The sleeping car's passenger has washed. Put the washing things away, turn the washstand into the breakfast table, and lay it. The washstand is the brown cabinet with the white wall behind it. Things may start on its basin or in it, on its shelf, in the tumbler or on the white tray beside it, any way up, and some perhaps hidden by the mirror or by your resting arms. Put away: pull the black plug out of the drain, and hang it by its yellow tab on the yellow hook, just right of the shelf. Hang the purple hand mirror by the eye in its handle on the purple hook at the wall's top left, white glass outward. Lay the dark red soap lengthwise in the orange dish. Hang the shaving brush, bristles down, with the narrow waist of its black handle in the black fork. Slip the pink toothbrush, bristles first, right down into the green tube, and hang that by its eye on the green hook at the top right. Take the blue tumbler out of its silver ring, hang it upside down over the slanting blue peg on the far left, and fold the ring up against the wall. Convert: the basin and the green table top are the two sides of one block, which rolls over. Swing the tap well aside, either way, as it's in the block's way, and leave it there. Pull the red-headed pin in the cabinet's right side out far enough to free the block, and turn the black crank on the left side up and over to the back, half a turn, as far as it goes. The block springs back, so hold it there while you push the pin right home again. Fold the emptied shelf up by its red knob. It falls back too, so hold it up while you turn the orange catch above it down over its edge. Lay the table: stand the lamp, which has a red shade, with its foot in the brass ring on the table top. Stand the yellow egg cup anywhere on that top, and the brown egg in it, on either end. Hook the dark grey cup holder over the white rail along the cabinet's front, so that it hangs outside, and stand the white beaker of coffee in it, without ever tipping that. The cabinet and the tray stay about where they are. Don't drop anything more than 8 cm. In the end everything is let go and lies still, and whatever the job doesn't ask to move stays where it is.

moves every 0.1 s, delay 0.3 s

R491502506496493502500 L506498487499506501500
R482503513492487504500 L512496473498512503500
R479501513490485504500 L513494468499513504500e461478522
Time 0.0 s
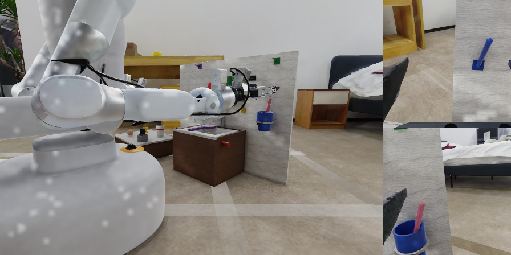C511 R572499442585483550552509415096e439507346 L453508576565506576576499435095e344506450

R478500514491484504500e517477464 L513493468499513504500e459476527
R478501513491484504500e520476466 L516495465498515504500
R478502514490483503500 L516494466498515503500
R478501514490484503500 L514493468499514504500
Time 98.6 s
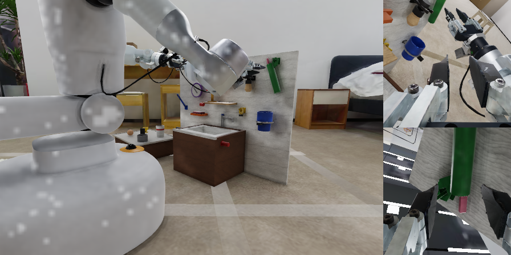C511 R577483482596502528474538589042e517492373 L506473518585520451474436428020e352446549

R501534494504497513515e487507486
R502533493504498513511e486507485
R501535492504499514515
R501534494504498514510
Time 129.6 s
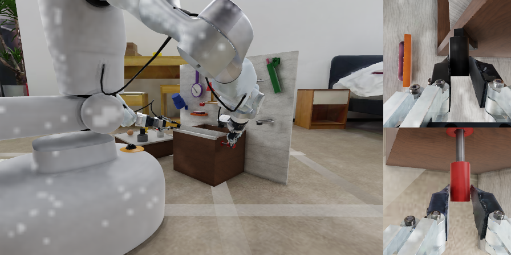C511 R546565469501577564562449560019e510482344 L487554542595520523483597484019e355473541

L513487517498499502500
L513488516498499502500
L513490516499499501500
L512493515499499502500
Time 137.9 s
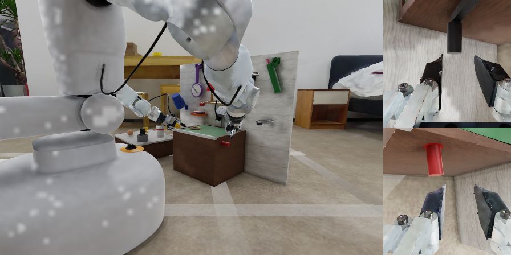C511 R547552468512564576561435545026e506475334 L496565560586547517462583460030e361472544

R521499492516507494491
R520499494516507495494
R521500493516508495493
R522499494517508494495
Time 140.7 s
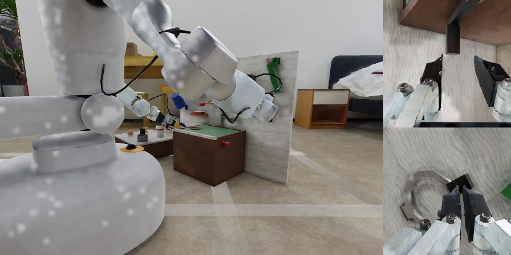C511 R588516485544501590545413479003e503492348 L495565559587547516462583460030e360472544

R504499506
R504499506
R504499506
R504499505
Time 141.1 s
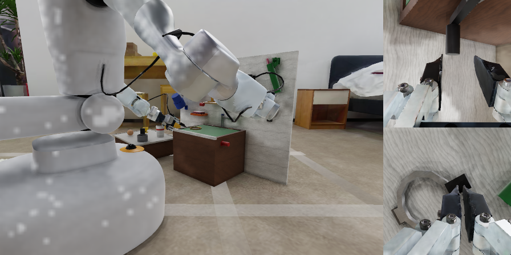C511 R590515486544501590545413479003e504493350 L495565559587547516462583460030e360472544

R502499504
R500500502
hold
hold
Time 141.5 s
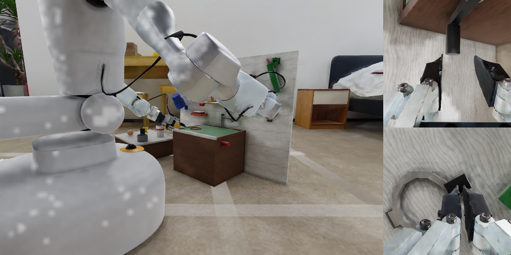C511 R591514488544501590545413479003e504493351 L495565559587547516462583460030e359471544

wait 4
R494500491 L486501502501501507507
R489500479 L472501504502502514507
R486501472 L466497507503502515511
R485501471 L468497504503503514508
R490500483 L467499502503503515511
R496501494 L467498504503502515507
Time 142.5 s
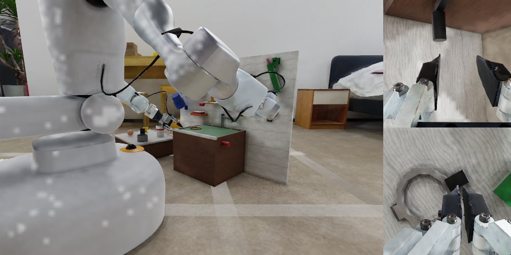C511 R589514483544500590545414478003e503491347 L488566561580558516451578462037e356466545

R498499500 L468497504503502515511
L468498504503502515508
L468498504503503515511
L467499504503503515508
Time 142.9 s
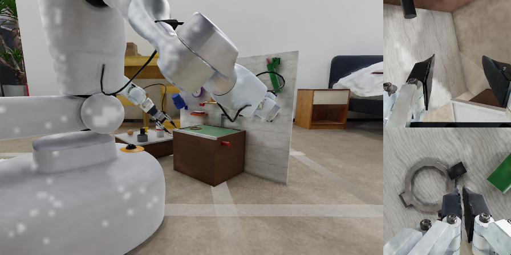C511 R586515477544501590545413479003e501488341 L473567562565574516433566467048e351457546

L467498505504502515511
L467498505504502515508
L467498504503502515511
L466499505503502516508
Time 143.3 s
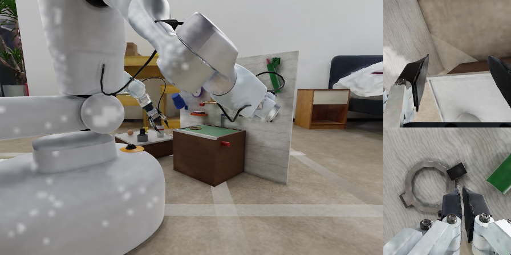C511 R586515477544501590545413478003e501488341 L459567564547586518418551472060e348452546

L467499505503502516511
L468499505503502515508
L482499503502501508505
L484499502501501507507e498503498
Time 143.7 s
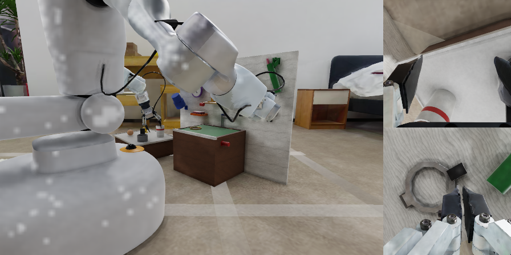C511 R586515477544501590545413478003e501488341 L445567565527594521408531477072e347449546

L478499503502501510506
L480500503502501509505
L490500501501501505500
L491500501500500504507
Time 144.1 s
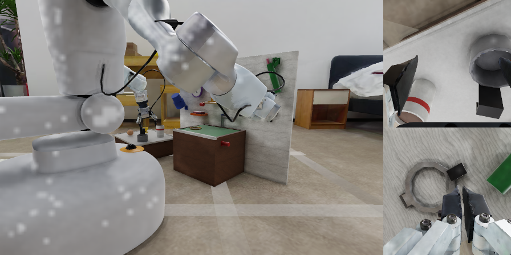C511 R586515477544501590545413478003e501488341 L433567567510597524403515480082e347449546

L490499501501501505506
L490500502501501505505
L492500501500500504500
L492500502501500503500
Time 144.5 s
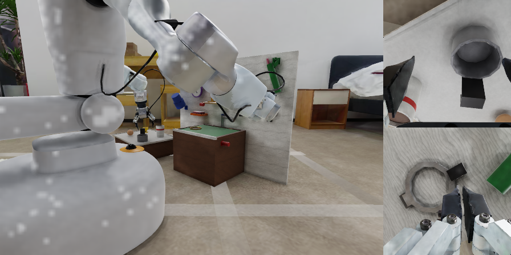C511 R586515477544501590545413478003e501488341 L429567567503597525402508481088e348450546

L492500503501501503500
L491500501501501504500
L492499502501500504500
L497499501
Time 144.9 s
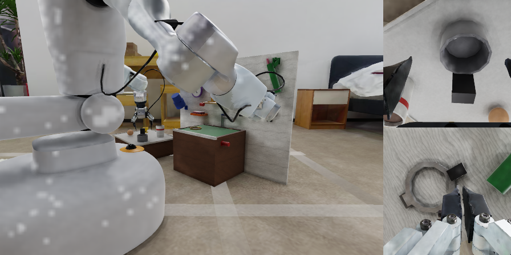C511 R586515477544501590545413478003e501488341 L426567567499597526402504481090e348450546

hold
hold
hold
hold
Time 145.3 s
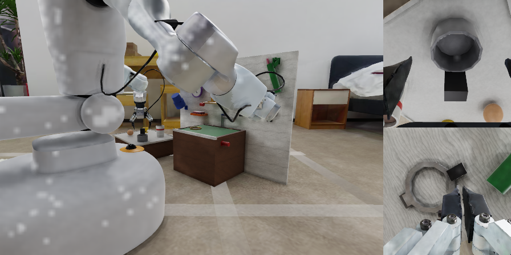C511 R586515477544501590545413478003e501488341 L424567568496596526402501482090e349450547

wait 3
L499512504
L498521508500501500500
L495520506
L495517505
L498515504
L498514503
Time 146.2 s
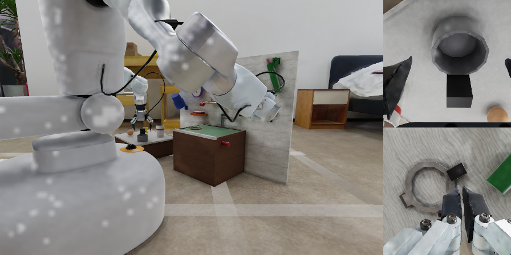C511 R586515477544501590545413478003e501488341 L424572570496596527402501482090e350452547

L498510502
L498508501
L498508500
L499509500
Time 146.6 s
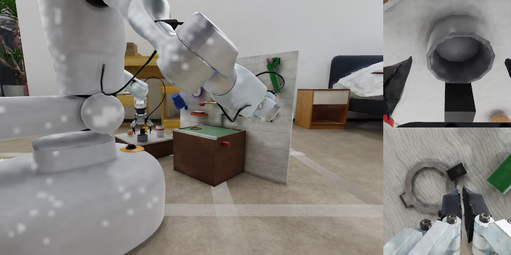C511 R586515477544501590545413478003e501488341 L423577572496596527402501482090e352454547

L498509500
L498508501
L498506500
L499503499499500500460
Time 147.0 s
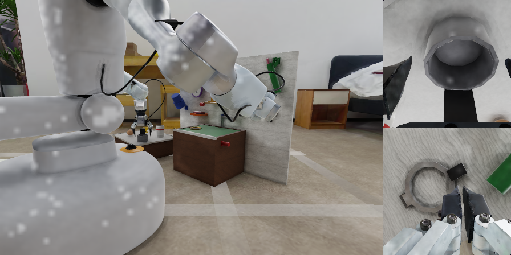C511 R586515477544501590545413478003e501488341 L423580573496596527402501482090e353455547

L499502499499500500460
L499501499499500500469
L500501499500500500486
L500501499500500500485
